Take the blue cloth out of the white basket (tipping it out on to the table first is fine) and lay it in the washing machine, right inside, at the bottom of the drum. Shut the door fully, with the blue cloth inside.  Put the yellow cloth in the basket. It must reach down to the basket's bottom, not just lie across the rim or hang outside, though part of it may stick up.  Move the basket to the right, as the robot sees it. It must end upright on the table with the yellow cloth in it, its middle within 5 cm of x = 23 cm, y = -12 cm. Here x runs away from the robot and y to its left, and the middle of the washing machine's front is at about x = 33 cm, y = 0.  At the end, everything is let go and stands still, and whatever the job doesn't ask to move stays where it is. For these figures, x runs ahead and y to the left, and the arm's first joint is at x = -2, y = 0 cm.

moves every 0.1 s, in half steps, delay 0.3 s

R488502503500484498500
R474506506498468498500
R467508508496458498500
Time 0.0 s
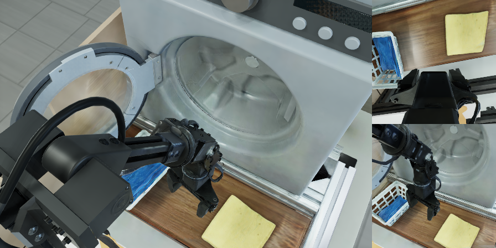C557 R502651311494600496427499568052

R465508509496456496500
R465508509498456496494
R465508509498456496494
R465508511498456496494
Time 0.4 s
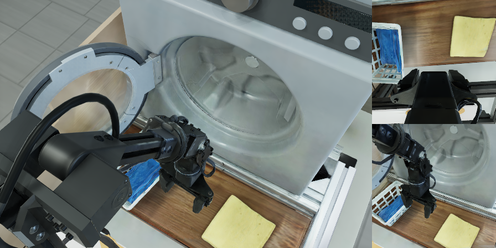C557 R499652312496600494417500555052

R465508511498456496500
R465508509498456496500
R464508507498456498500
R464508507498456498500
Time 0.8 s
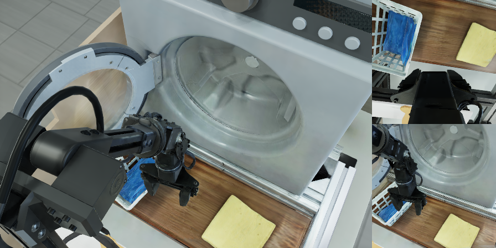C557 R493653314500600492405503531044

R465508509498456496500
R465510509498456496494
R464510507496456496494
R464510507498456496494
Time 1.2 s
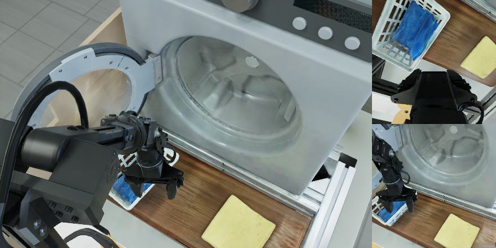C557 R487654315504600491400505505044

R464510507498456496500
R464510507496456498500
R462510505496456498500
R464510507498456496500
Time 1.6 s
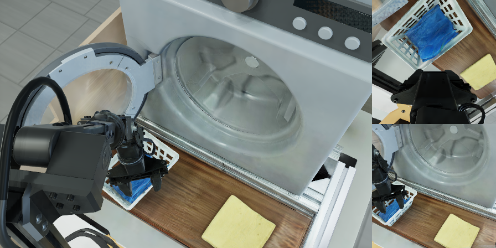C557 R481654318510599493403508479037

R464510507498454496500
R466508506498458498494
R470508506498466498494
R474508506498472498500
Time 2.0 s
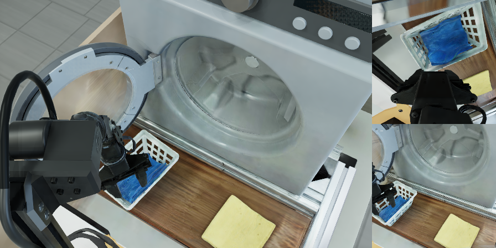C557 R475656319513599494412509453036

R482506503498480498500
R484506501498482498500
R484506501498480498500
R482506503498478498500
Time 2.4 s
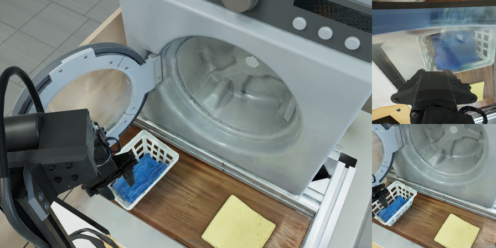C557 R471657318516599494422509437030

R480506503500478498500
R482504505500480498500
R486504503500486500500
R492504503500492500500
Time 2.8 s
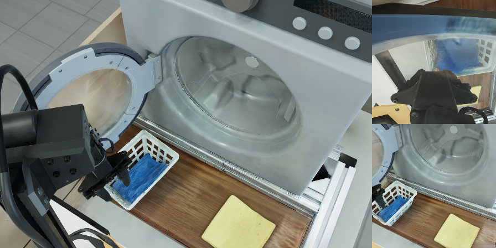C557 R469657318517598494429509430030

R494504502500494500500
R494504502500494500500
R494502502500494500500
R496502500
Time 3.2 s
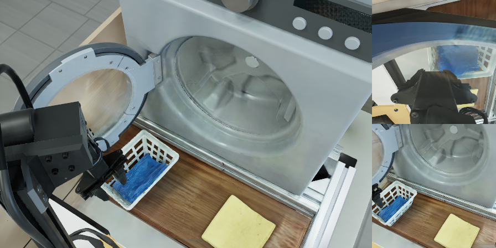C557 R468658319518598495433509427030

hold
hold
hold
hold
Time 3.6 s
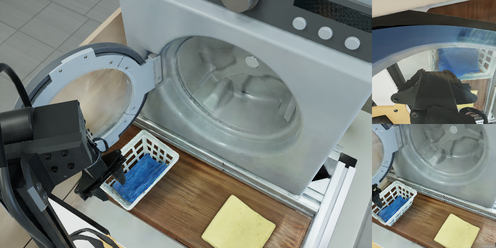C557 R467658319518598495434509425030

R500516500
R498528502
R500532498
R500518496
R502516496
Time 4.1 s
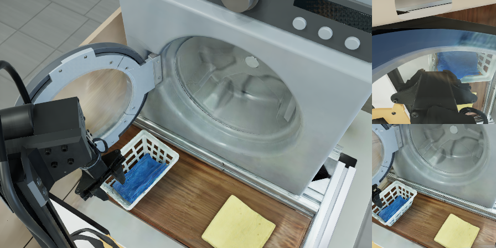C557 R467660320518598497436509424030

R500516498
R502516496
R502514496
R502514496500500500500
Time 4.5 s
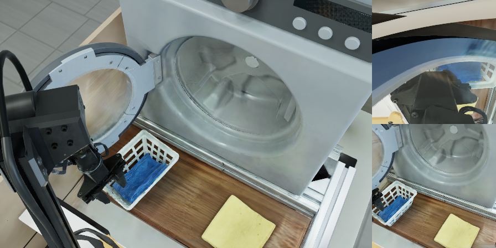C557 R467664320518598496436509424030

R502514498
R500514498
R500508496498502498469
R502504496498502498469
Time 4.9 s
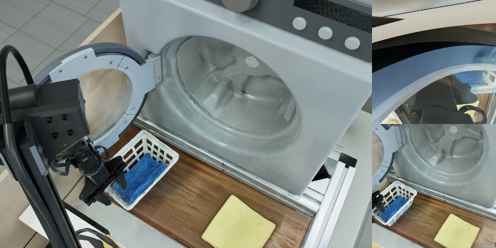C557 R467666320518598497437509423030

R502500496500502500484
R502500496500502500492
R502500496500502500492
R502500498500502500492
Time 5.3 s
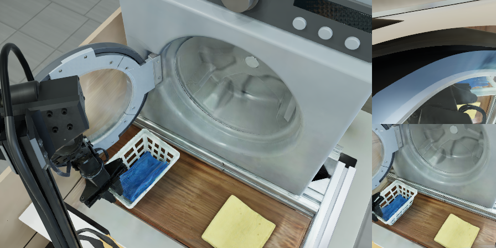C557 R467668320518598497437509423008

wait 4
R523478506
R543458513
R559454510503500508492
R568462499505498514493
R561468490510494521493
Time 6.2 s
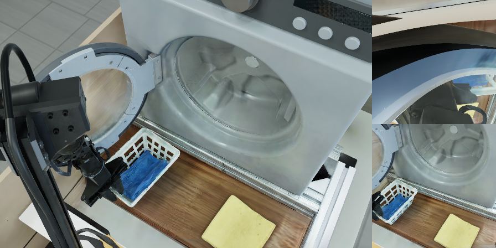C557 R468666321518598498439509422008

R549472481510492529493
R543474479512492531493
R545476481514494529493
R538488477514498529493
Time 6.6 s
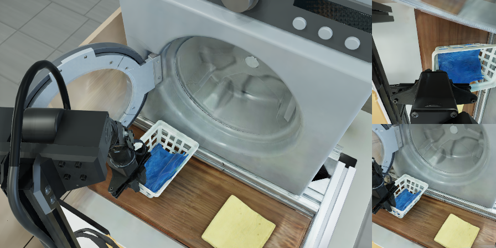C557 R479659321505600502445504417007

R531496478514502531493
R523504478514504533493
R519510481515504535493
R521516480515508535493
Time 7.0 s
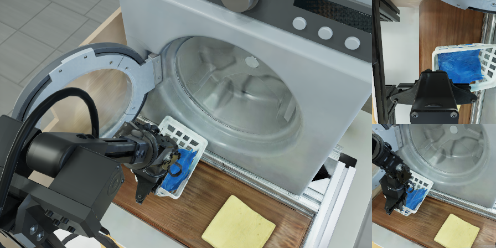C557 R486655319485598514452505412007

R519516481517506537493
R517516483517506537493
R515516483517506537493
R517514487518504535493
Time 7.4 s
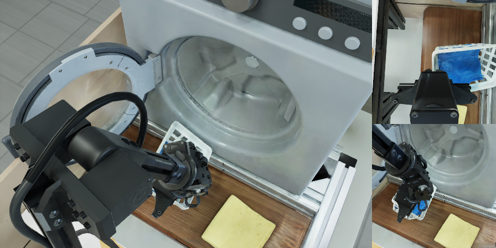C557 R490657315463590524452504412007

R517514487518504535493
R517514489519504537493
R517512489518504535493
R512508493514504521493
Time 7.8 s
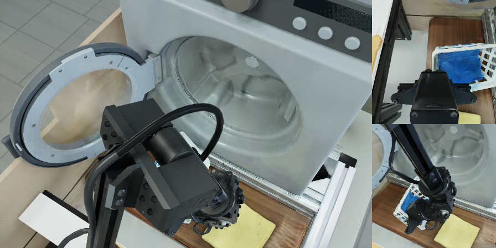C557 R492661311443575533452502412007

R510506493511502517493
R508504493513500519493
R509506491511500519493
R510504493511500517493
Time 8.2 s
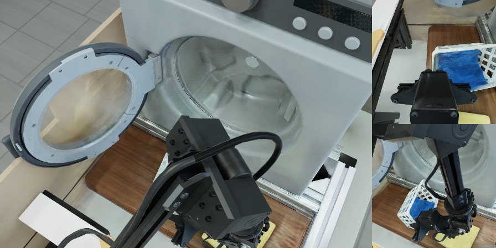C557 R494663309432560541450501414007

R508502495516500525493
R506502494518502533494
R506502496518502535493
R504498498517502537493
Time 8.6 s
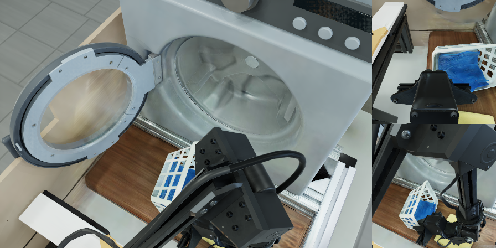C557 R496665308425549544450501413007

R500496498517500537493
R500496498517502537493
R500496498517502537493
R502496498519502537493
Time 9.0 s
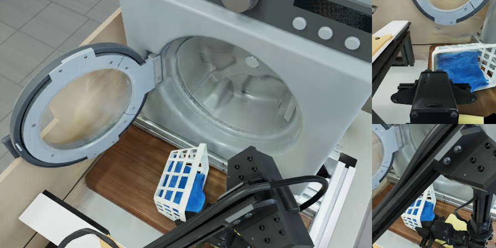C557 R496665308416525548450498414007

R502496500514502523493
R502498498507502508493
R504496500
R504494500
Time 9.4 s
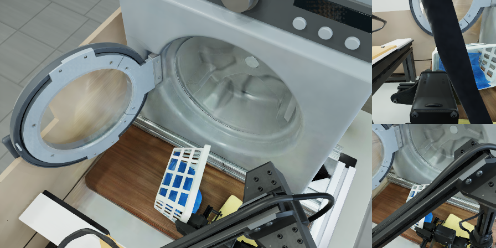C557 R496665307413500550450494413007

R504494500
R504494500
R504498500
hold
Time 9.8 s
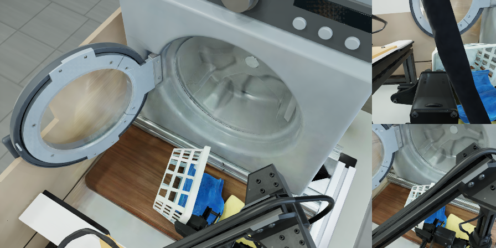C557 R496665307413498550450493414007

hold
hold
hold
R475494514
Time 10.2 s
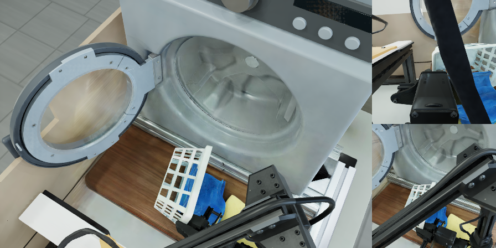C557 R496664307414497550450494414007

R450490530
R456492527491498487493
R467494518486494473493
R483490513485498465494
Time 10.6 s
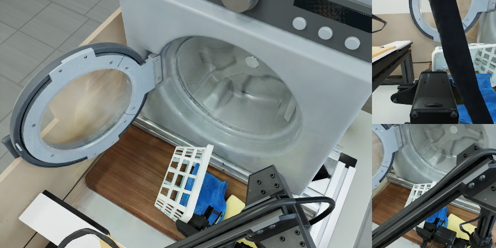C557 R495664309415496552448496415007

R485490511483500463493
R485490511482498465494
R487490509482498465494
R487490509482498465493
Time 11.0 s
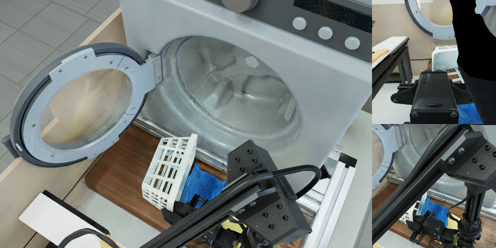C557 R490662312416514552448498415007

R487490509481500463494
R487490511481500463494
R487488511482498465494
R487490509484498465494
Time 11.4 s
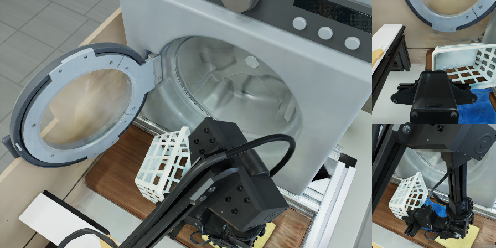C557 R488660314422540549447501415007

R487492509483498463494
R486494507483500463494
R487496509483498463494
R487498509484498465494
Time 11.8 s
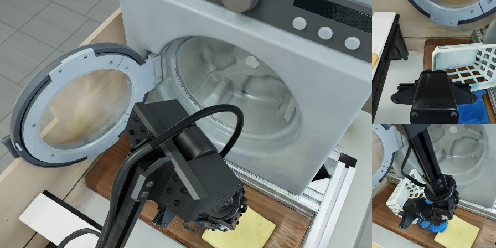C557 R487658316435563543447503415007

R485500509485496463493
R484504505485496463493
R484504505485496463494
R484508505485496463494
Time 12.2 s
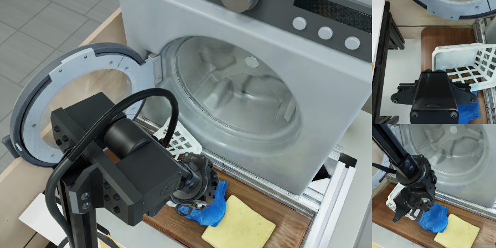C557 R485657318453581535447505416007

R484508507487496463494
R482510507487496463494
R485510509489494463493
R483512509489492465494
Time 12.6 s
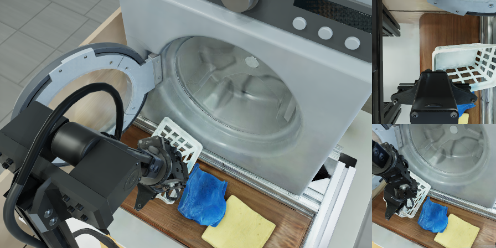C557 R483658319475594524448508415007

R483512511489494465493
R479512514490494467494
R477512510488492469494
R471512514492492478494
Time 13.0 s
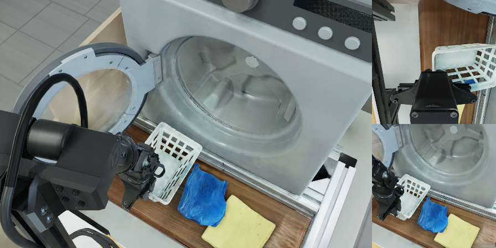C557 R481661318504599511449511415007

R467514514497494490494
R469512514
R477510510498498498494
R486506507
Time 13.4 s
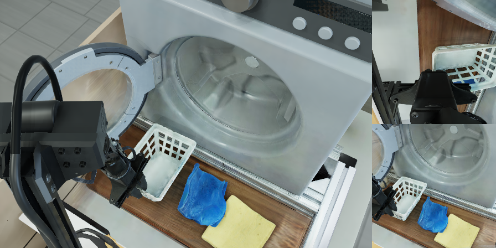C557 R478663320519598506453515413007

R488508505
R486510507
R484512507
R486514505
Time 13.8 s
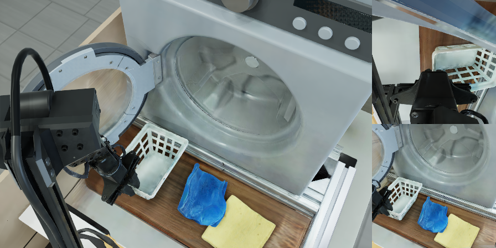C557 R475665322520598505453514413007

R486516503
R488514499
R490512497
R492508497
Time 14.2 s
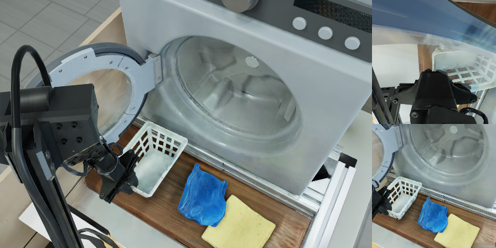C557 R474666323521598505451515414007

R492508495
R492508497
R492508499
R494506498
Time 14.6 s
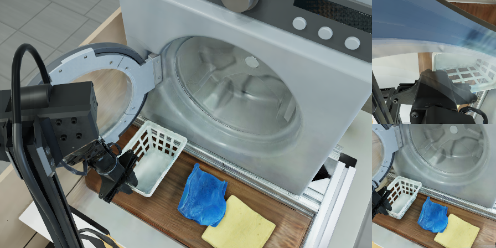C557 R474666324522598505451515414007

R496504498
R496502500
hold
hold
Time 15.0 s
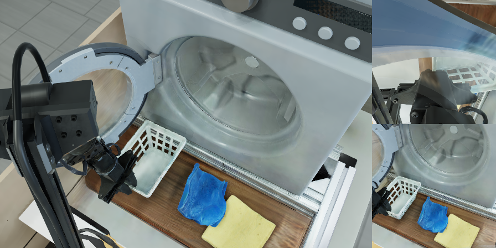C557 R473667324521598505451515414007

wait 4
R500500500502498500515
R500500500500498500515
R502498502500502500512
R504494502
